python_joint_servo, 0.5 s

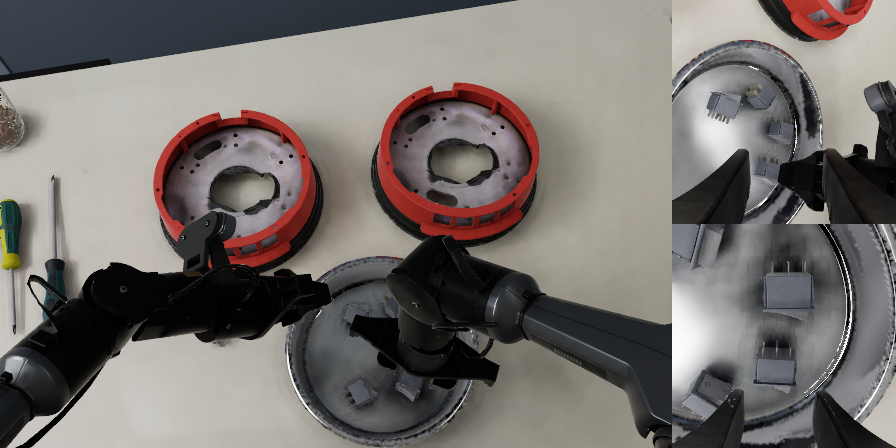R joints 47 99 -58 9 63 67, 184 -95 65, -11 6 -99, -47 -88 0, 37. L joints -23 88 -48 -65 35 18, 254 22 167, 23 -71 -67, -7 -69 72, 40. Camera 14 -12 852, 43 -1 -90, -12 -99 -4
right.servo_j([0.826, 1.730, -1.004, 0.150, 1.092, 1.163])
right.gripper.move(0.037)
left.servo_j([-0.402, 1.539, -0.837, -1.139, 0.617, 0.313])
left.gripper.move(0.040)

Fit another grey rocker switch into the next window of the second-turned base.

right.servo_j([0.834, 1.804, -0.947, 0.164, 0.962, 1.146])
right.gripper.move(0.038)
left.gripper.move(0.041)
